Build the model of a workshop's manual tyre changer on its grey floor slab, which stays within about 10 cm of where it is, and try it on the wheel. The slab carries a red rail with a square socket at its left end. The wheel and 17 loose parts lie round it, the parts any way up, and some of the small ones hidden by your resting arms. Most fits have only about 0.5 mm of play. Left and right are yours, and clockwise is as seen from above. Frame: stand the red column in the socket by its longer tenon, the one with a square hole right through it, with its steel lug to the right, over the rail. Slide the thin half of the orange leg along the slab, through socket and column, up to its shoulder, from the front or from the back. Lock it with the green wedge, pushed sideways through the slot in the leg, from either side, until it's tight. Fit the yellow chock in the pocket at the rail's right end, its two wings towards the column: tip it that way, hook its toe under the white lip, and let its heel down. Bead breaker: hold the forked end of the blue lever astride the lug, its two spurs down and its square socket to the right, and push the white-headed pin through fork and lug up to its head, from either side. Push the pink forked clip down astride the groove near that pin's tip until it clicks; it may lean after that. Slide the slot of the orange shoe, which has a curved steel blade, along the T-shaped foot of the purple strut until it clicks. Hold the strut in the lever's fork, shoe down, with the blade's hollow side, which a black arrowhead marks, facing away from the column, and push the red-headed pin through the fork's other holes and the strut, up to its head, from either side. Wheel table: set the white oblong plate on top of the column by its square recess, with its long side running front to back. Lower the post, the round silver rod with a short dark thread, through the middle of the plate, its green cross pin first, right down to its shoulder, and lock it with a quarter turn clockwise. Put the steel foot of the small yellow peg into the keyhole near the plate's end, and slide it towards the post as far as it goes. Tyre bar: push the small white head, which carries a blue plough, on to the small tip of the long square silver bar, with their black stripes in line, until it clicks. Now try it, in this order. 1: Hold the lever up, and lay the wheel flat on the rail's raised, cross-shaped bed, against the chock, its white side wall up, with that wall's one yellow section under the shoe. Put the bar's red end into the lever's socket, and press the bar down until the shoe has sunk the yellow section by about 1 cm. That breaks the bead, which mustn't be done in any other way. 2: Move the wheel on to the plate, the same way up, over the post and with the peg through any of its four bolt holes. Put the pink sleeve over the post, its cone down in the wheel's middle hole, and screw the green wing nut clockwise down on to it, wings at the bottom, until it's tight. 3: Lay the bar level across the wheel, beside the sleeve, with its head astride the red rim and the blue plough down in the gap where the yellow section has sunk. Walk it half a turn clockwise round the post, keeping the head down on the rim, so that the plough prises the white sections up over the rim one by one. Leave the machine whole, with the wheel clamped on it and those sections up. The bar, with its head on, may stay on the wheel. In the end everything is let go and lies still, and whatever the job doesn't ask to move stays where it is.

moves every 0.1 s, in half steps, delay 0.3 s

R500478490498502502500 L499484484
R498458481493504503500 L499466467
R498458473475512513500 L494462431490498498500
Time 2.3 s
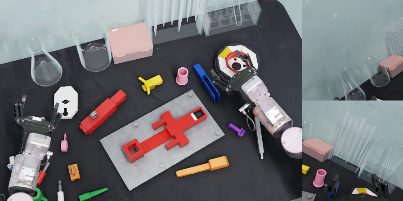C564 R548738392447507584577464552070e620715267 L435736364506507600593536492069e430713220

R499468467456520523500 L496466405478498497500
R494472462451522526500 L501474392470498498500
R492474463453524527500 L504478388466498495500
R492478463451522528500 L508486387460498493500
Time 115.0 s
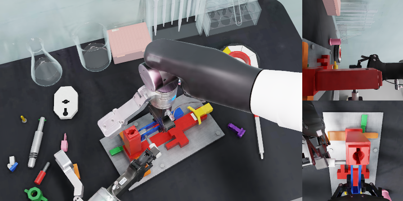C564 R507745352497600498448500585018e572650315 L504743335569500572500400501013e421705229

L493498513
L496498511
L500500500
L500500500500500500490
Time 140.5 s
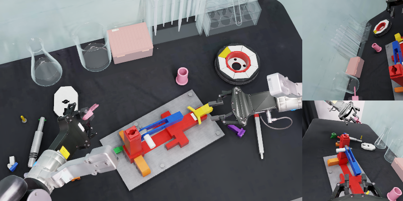C564 R537732355404525492487483598026e627672300 L468721350535536586538579451012e404676229

L532486503518534549490
L530490502516532550490
L532490503515534552490
L532492503513536552490
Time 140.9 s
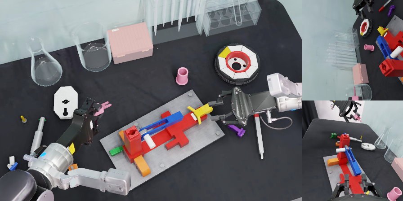C564 R537732355404525492487483598026e627672300 L474717350543539582493592460012e404673232

L530494502511536552490
L526498504509536551490e509494535
L528500504507538551490e512494539
L527498506508540549490
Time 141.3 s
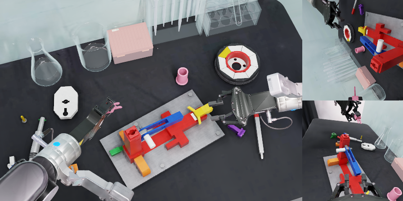C564 R537732355404525492487483598026e627672300 L479716350546547575455586475012e404670237

L525498506506542548490
L523504505504542550490
L523506505502542547490
L523508505500544547490
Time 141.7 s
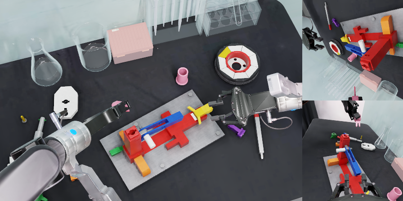C564 R537732355404525492487483598026e627672300 L485716350546562563420559501012e407667247

L522510505499546545490
L523510505497548542490
L522514505495548542490
L522516505493550541490
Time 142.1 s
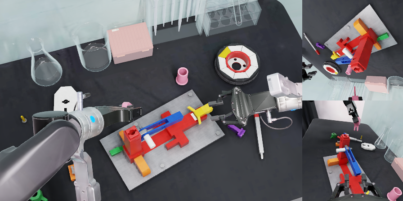C564 R537732355404525492487483598026e627672300 L490718350541577548409529530012e413661259

L520520502490552539490
L520524502486552536490
L518528502485552533490e589420562
L514530503485552533490e606410558
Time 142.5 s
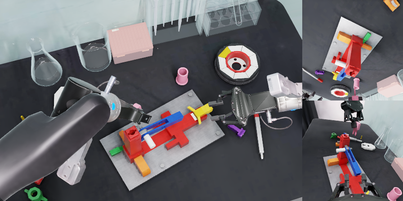C564 R537732355404525492487483598026e627672300 L494721350531590530422506562012e424653271

L498538508492532527490
L501548506497512514490
L500536498497504503490
L498516498
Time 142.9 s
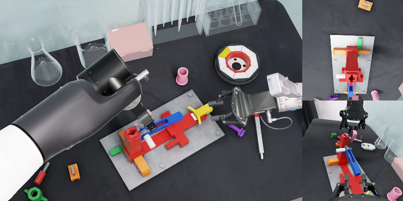C564 R537732355404525492487483598026e627672300 L498728350520597512447500585012e438643281

L498504502
L498504502
L498504502
L498504500
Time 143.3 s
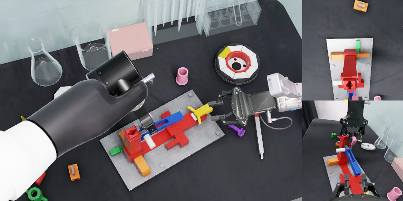C564 R537732355404525492487483598026e627672300 L498732350519598511448501585012e442644283

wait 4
L500502500
L498504500
L498506500
L498506502
L498506502e506486501
L498504502e506482499
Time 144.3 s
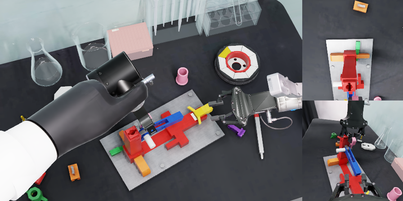C564 R537732355404525492487483598026e627672300 L498733350518598511448500585012e442644283

L495500503
L498500502
L500500502
L500502500
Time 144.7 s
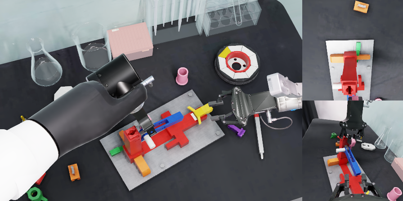C564 R537732355404525492487483598026e627672300 L497734350518598510448501586012e443642284

hold
Le506486499
L498502502e506484499
L495500503
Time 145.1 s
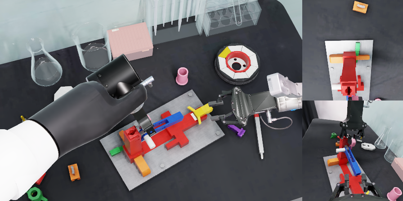C564 R537732355404525492487483598026e627672300 L497735350518598511448500586012e443642284

L500502500
L500504500
L500504500
L500504500
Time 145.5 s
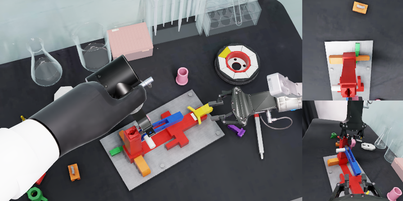C564 R537732355404525492487483598026e627672300 L497735350518598511448500586012e444641284

L498508500
L498512500
L496510499e506492501
L496508499e506488501
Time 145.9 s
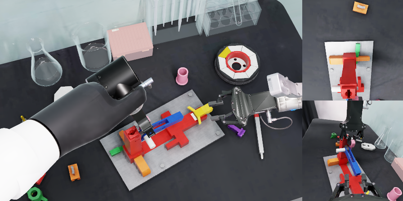C564 R537732355404525492487483598026e627672300 L497736349518598511448500586012e444641284

L498506500
L498508500
L498508500
L498508500
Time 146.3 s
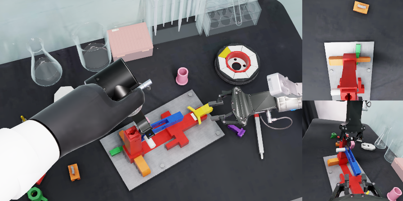C564 R537732355404525492487483598026e627672300 L497737349518598511448500586012e444641284

L498506500
L498506500
L498504500
L500500500
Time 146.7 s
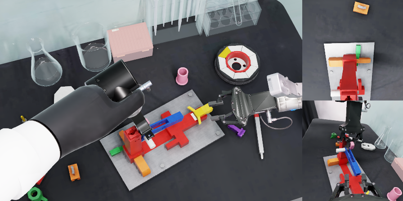C564 R537732355404525492487483598026e627672300 L496738349518598510448500586012e444641284

hold
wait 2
R504490501491510496500 L500500500500500500514
R505480503481520494500 L500500500500500500508
R516458503470530485500 L498492500500500500505
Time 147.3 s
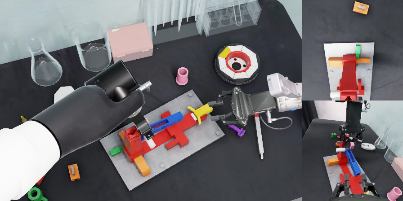C564 R537732355404525492487483598026e629671299 L496738349518598511448500585012e444641284

R520444504464538478500 L498482500
R523440505467536472500 L495466497
R524450503468534467500 L491456494
R523468505472530461500 L478448497499496494500
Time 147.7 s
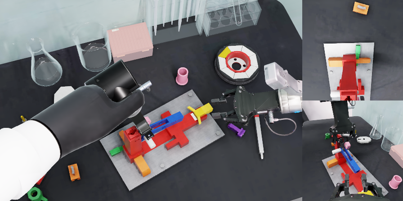C564 R539726356407537506509506599026e636665294 L496737349518598511449500586020e444640283

R523480505476526458500 L466448497498492489500
R523502507480522453500 L438454501492480470500
R521516507482518449500 L424462500488470450500
R517534506483514447500 L405472504487460446500
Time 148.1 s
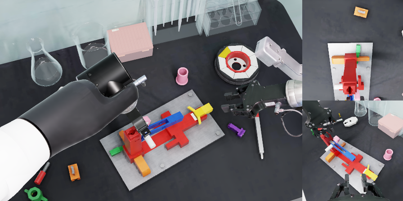C564 R545723357426565515537522590026e640657289 L492728348521597510446503584020e438637279

R519548506485512446500 L408480499485462446500
R519572506488510442500e426500566 L414482502485464448500
R520588504488506440500 L416484502485462448500
R516606499489502446500 L424486502487462446500
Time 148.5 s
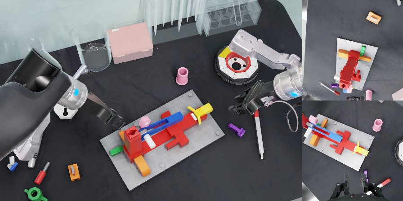C564 R551731358459591512556514582026e632654297 L478721347554584509436534569020e424641270

R514614501491500449500 L426490502487462448500
R511598496492500470500e418506539 L449496501487470458500
R506574501498500491500 L467500501491478467500
R511538504 L486500499496488483500
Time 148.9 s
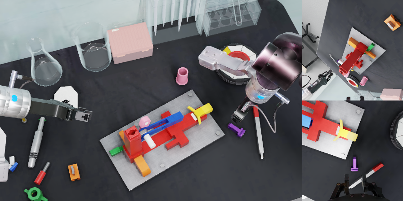C564 R556751359499600505561496579026e617656308 L463717347579558519440565548020e416649263

R504514499 L490504500499496496500
L500496502
hold
hold
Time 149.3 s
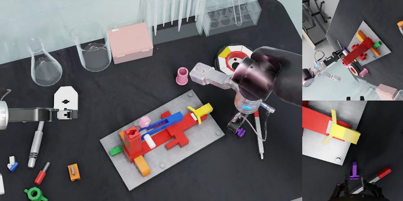C564 R557760359503600504561495579026e608658312 L459717347584548525446575539020e413655260

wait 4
R500520500500498502500
R500542500
R505540497
R503526497e478490507
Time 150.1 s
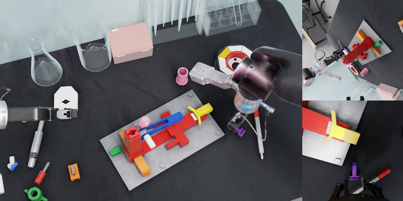C564 R556761360502600505560495580026e608658313 L459717347584548525446575539020e413655260

R502518500e478480507
R507514506
R503508503498498500474
R502502500498498500474
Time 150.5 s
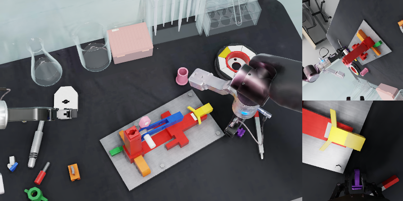C564 R556768359501600504560496580026e605659313 L459717347584548525446575539020e413655260

R502500500500500500486
R502500500500500500492
R502500500500500500492
R502500500500500500492
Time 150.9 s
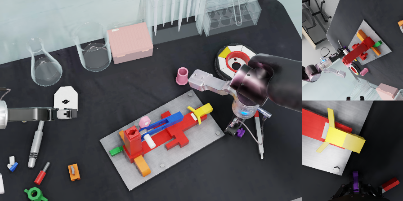C564 R556769359501600503560496580009e604658314 L459717347584548525446575539020e413655260

R502490500
R502480500
R502448500
R500422502e510440494
R497444505e501452496
R501478506
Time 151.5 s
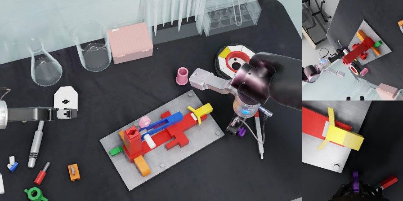C564 R557766359502600503559497580009e604656314 L459717347584548525446575539020e413655260

hold
hold
hold
hold
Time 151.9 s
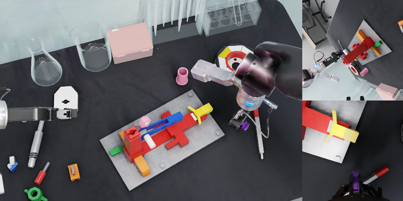C564 R557758359501600503560496580009e606650313 L459717347584548525446575539020e413655260

R491480496499500506492 L498506498494494511517
R483460492499500514492 L497512495488488520517
R475446491497498534492 L497520485481484531511
R468442487493498552492 L493536478475480540500
R472444488492500556492 L496540471475480540500
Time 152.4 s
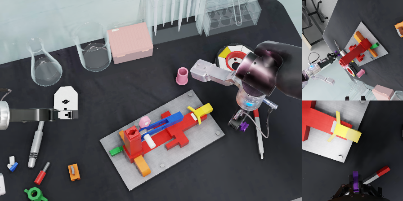C564 R555754358497600503559500580009e609649311 L459719347579555526439572533034e412653259

R472448488492498556492 L495548468475478542500
R472452486492498556492 L494556464473478541500
R474456486492500556492 L496562462472480543500
R478464487492500556492 L495566466474482544500
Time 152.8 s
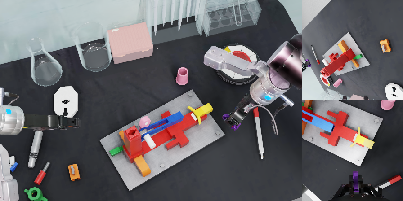C564 R547743355458591496551528581009e621648305 L456729343553581525416553507036e411647256

R482468488492498556492 L495568464474482544500
R491482492491498543492 L491578465472480543500
R498494498493500533492 L493586466472480543500
R500500500496502518492 L495578476481488529500e535544544
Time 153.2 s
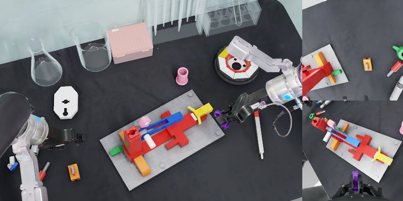C564 R540733351424564490532550580009e629652301 L454743336522597513404524484036e416645262

R504508499 L499566484491498512500e512554519
L500538492
L499514496
hold
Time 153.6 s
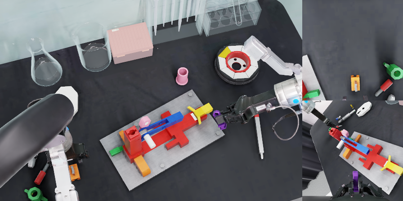C564 R540732351416553488524557578009e630657300 L453758332500600502404501473036e424647271

hold
hold
hold
hold
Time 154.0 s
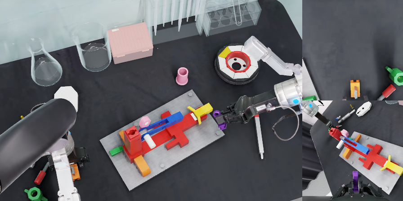C564 R540732351416552488525557578010e630657300 L453760331500600501404500473036e424651272

L498520500500498500500
L498542502500496502500
L500540498
L501526496
L498518498e497520497
L498520498e497520497
L499512496500498498464
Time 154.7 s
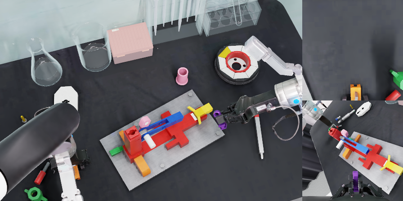C564 R540732351416552488525557578010e630657300 L453766331499600501404500472036e425655273

L498504498500500498464
L500500500500500500477
L500500498500500500480
L500500498500500500480
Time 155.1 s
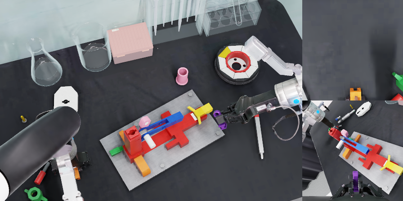C564 R540732351416552488525557578010e630657300 L453769331499600501404500471022e425657273

L500500500500500500480
L500490500
L500480498
L498448500
L498422502
L498444508
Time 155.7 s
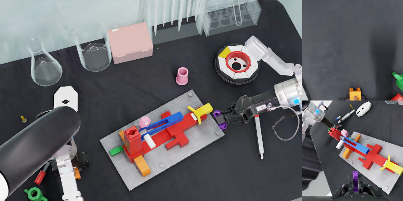C564 R540732351416552488525557578010e630657300 L453767331499600501404500471021e424655273

L499480506
hold
hold
R498496498490506508492 L504486499505494497490
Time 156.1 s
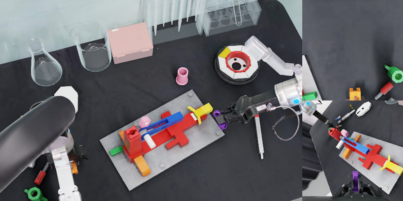C564 R540732351416552488525557578010e630657300 L453758331499600502404500471021e422650271

R497494493478514516492 L512474501511488494490
R496494481464520523492 L515474505527472487490
R492488470454526531492 L518480504541460482490
R486486460452528533492 L515486497540458476490
R479484455450526532492 L519486496539460470490
